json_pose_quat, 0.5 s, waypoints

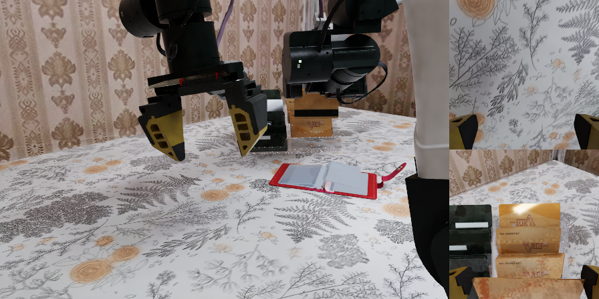R 381 -73 129, 71 -59 -38, -64 -77 -1, 85. L 299 270 105, -18 -6 -98, -89 -42 19, 79. Camera -8 536 228, 69 -65 -30, -69 -73 0
{"right": {"position": [0.381, -0.073, 0.129], "rotation": [0.188, 0.779, -0.285, 0.526], "gripper": 0.085}, "left": {"position": [0.299, 0.270, 0.105], "rotation": [0.073, 0.841, -0.532, -0.061], "gripper": 0.079}}

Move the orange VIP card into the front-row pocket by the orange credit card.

{"right": {"position": [0.391, -0.083, 0.109], "rotation": [0.214, 0.763, -0.269, 0.548], "gripper": 0.082}, "left": {"position": [0.298, 0.268, 0.109], "rotation": [0.073, 0.840, -0.535, -0.057], "gripper": 0.080}}
